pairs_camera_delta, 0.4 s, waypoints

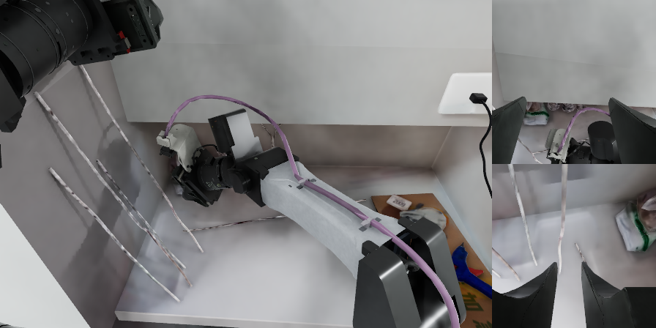R -120 54 671, -78 13 61, 33 -75 57, 24. L -149 -173 383, 14 -69 71, 97 -6 -25, 87. Camera 720, 0 -76 -65

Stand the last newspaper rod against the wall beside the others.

R: position x=+101 y=+88 z=+106 rotation rx=-2.9 ry=+10.9 rz=-27.2 grip=+1 | L: rotation rx=-0.1 ry=-0.1 rz=+0.1
